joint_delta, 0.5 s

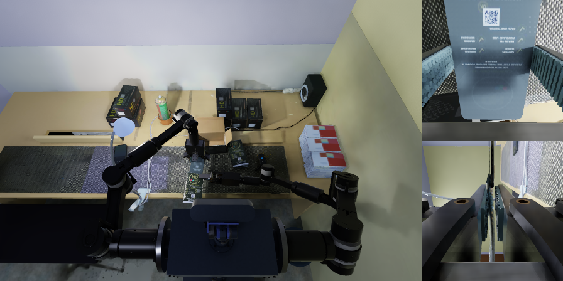R joints -42 63 -69 4 -43 136, 384 93 136, 9 100 -1, 0 -1 -100, 6. L joints -1 85 -52 89 -90 -40, 478 120 139, 0 -1 -100, 11 99 -1, 73. Camera -106 18 1300, 53 2 -85, 1 -100 -2

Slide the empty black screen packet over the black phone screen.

R500500500500500500498 L500466444500500449496
